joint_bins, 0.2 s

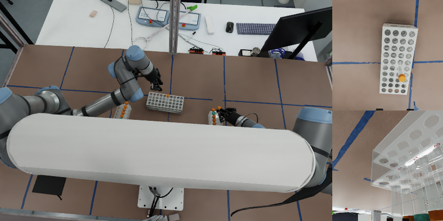R joints 28 -94 98 -4 77 213, 449 -326 134, 63 55 -55, -64 77 3, 15. L joints -47 -137 -98 -96 -133 -157, 508 50 286, -1 -38 -93, 100 -3 0, 36. Camera -151 -27 1394, 42 3 -91, 7 -100 0

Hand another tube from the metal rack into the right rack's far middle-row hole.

127 129 125 130 127 128 0 129 136 127 106 132 107 105
